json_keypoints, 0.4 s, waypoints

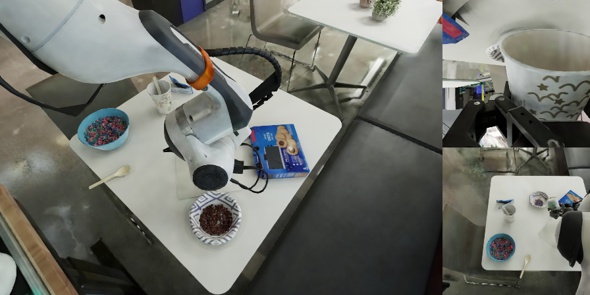R 684 -93 113, 71 51 -49, -56 83 4, 72. Camera 313 -405 650, 43 37 -82, 64 -77 -1
{"arm": {"points": [598.2, -154.2, 170.8, 709.7, -131.5, 110.9, 657.7, -55.2, 114.2]}}

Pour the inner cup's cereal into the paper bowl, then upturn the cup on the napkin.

{"arm": {"points": [560.5, -175.8, 158.9, 671.0, -148.9, 98.9, 614.7, -75.5, 99.4]}}
